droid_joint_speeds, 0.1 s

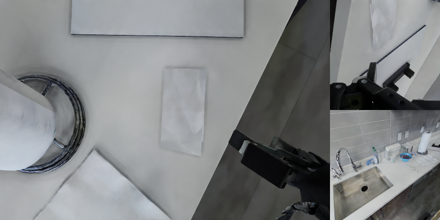R joints -62 42 -5 -91 82 137 -53, 678 407 144, 17 76 -62, -32 64 70, 88. Camera 575 483 743, 13 8 -99, 49 -87 0

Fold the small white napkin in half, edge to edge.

done
